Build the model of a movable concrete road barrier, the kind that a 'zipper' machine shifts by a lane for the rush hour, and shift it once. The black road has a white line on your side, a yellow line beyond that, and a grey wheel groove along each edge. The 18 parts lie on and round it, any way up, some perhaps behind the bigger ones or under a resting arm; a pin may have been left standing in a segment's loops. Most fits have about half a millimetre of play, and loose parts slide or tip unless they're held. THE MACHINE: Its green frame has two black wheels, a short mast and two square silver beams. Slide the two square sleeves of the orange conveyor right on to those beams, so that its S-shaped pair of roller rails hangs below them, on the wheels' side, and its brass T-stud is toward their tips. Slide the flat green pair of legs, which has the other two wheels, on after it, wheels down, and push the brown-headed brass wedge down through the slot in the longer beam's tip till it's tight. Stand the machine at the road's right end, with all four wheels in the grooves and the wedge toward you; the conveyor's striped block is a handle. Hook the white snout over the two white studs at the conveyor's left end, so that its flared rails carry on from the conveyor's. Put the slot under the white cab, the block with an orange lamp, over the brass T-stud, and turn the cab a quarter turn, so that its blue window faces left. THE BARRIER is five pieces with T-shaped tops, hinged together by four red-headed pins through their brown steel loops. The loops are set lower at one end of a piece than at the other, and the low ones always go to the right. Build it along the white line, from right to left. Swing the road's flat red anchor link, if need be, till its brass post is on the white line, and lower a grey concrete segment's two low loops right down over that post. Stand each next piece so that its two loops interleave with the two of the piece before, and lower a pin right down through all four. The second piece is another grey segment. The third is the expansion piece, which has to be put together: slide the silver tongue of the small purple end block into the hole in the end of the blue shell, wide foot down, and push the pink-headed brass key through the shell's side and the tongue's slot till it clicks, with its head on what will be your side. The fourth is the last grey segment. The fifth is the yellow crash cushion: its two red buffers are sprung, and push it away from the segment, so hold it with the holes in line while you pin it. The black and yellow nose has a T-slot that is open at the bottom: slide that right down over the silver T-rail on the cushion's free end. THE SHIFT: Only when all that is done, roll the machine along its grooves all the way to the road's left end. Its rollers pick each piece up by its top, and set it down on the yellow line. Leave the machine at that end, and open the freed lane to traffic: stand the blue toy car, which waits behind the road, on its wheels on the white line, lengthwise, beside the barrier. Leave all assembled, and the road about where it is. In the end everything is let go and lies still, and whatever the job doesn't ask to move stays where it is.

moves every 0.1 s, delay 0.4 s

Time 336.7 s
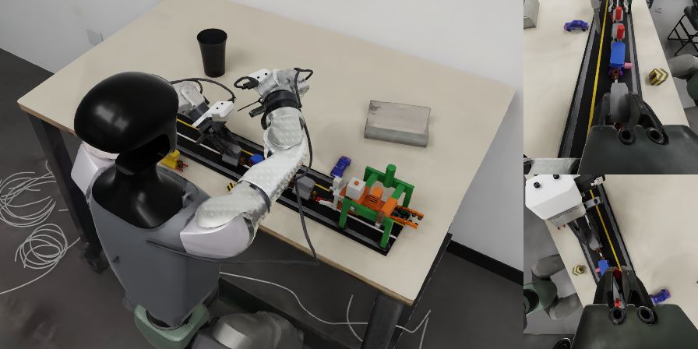C547 R503700469475590535580499559010e510656411 L487722471565564460449497414022e428683454

L500498501
hold
hold
hold
hold
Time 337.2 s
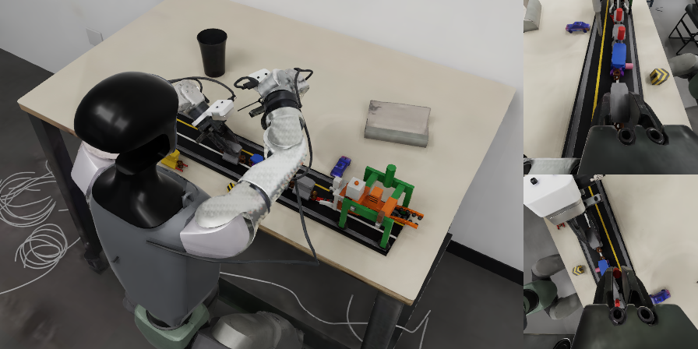C547 R503700469475590535580499559010e510656411 L487721472566565461449499414022e428683454

L504501499498500499490
L506502497497499499490
L508502496
L508500496
L507500495
L507500495
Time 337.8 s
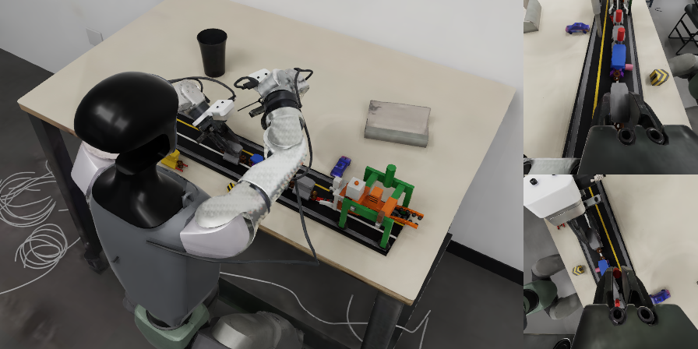C547 R503700469475590535580499559010e510656411 L488721471566564460449499414022e429683454

L508500494
L507501495
L507500495
L506500496
L504500497
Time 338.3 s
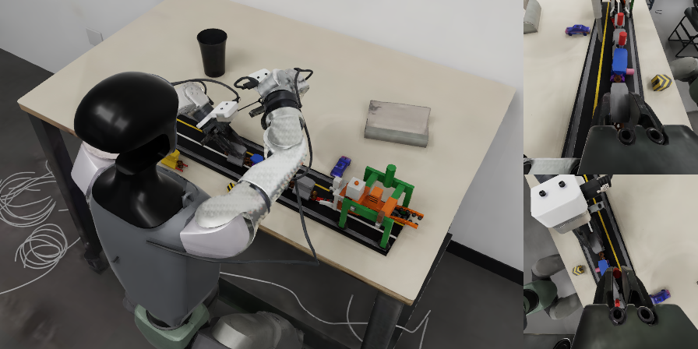C547 R503700469475590535580499559010e510656411 L490722470566564460450498414022e430683454

L503499497
L502499498
L502499498
hold
hold
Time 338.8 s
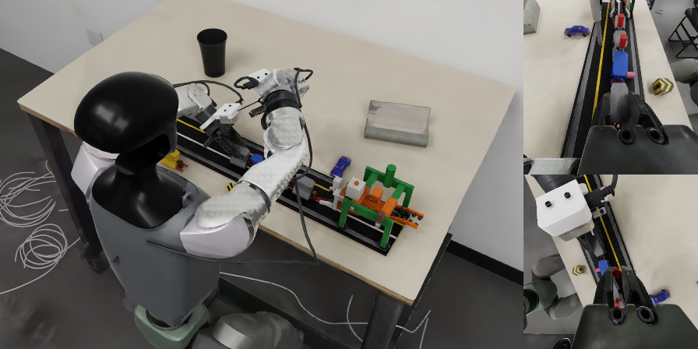C547 R503700469475590535580499559010e510656411 L492722469566564460450498414022e430684454

hold
L501500499
L501499499500500499490
L501499498
hold
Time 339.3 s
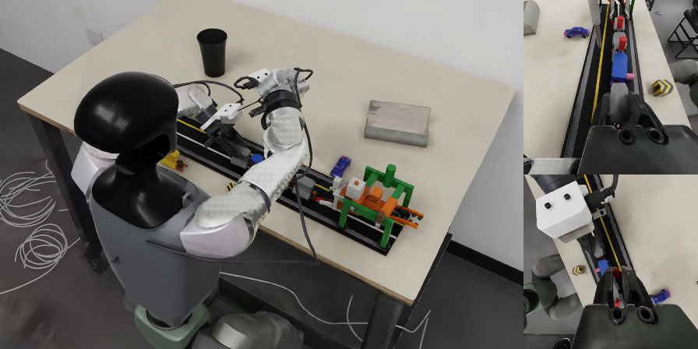C547 R503700469475590535580499559010e510656411 L492721469566563460450498414022e430684454

hold
hold
hold
hold
hold
hold
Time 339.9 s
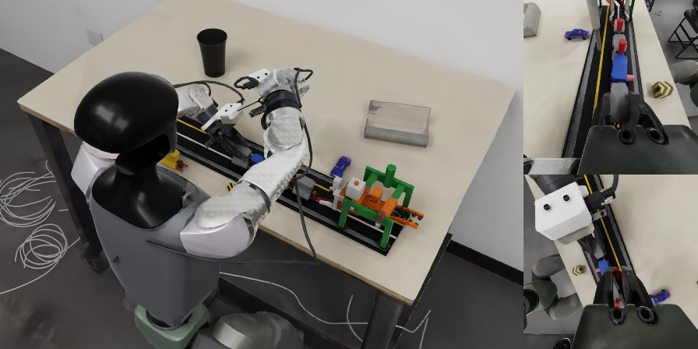C547 R503700469475590535580499560010e510656411 L493721468567563460450498414022e430684454

hold
L499501501
L498502502
L499502502500500500514
L499502502500499500512
L500501500499500501510
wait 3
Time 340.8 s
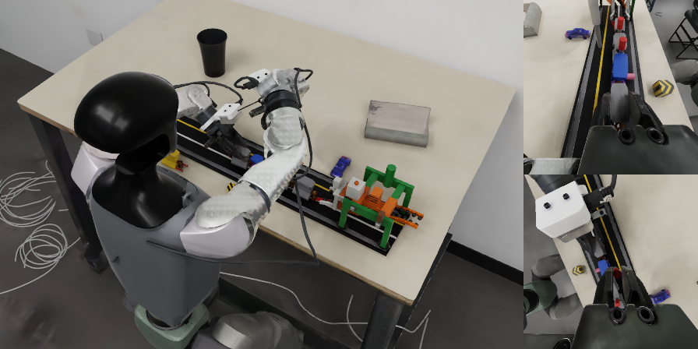C547 R503700469475590535580499560010e510656411 L492721469567562460450499413033e430684454

L494486502500499500500
L489473504500498499500
L488472496500491495500
L492481486499485491500
L492490479499481489500
